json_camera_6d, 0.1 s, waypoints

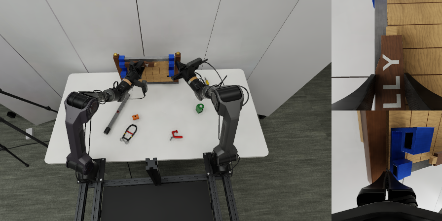R 66 -257 958, -52 -76 40, -86 46 -24, 0. L -131 -248 961, 48 -78 41, 0 46 89, 38. Camera 936, 0 -47 -88
{"right": {"position": [0.066, -0.257, 0.958], "rotation": [0.000, 0.463, 0.886, -0.856, 0.458, -0.240], "gripper": 0.000}, "left": {"position": [-0.131, -0.248, 0.961], "rotation": [0.877, 0.426, -0.224, 0.001, 0.464, 0.886], "gripper": 0.038}}

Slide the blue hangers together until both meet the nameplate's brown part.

{"right": {"position": [0.054, -0.259, 0.957], "rotation": [0.003, 0.462, 0.887, -0.856, 0.459, -0.236], "gripper": 0.000}, "left": {"position": [-0.127, -0.247, 0.961], "rotation": [0.877, 0.425, -0.224, 0.001, 0.465, 0.886], "gripper": 0.000}}
